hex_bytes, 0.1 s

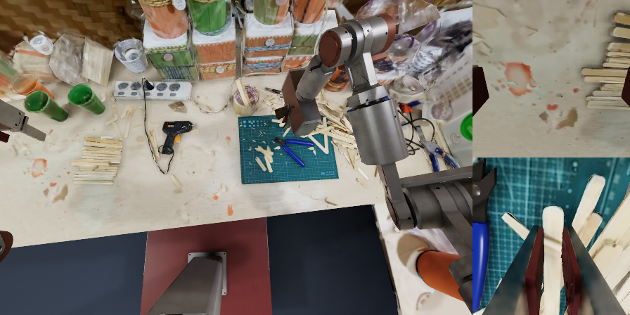R 177 578 277, -1 100 -1, -17 1 99, 10. L -534 489 189, 1 100 -4, 100 0 4, 84. Camera 609, 3 96 27, 100 -3 0

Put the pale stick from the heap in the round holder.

84382071D7C58BE8E2FFF800800800800800800000
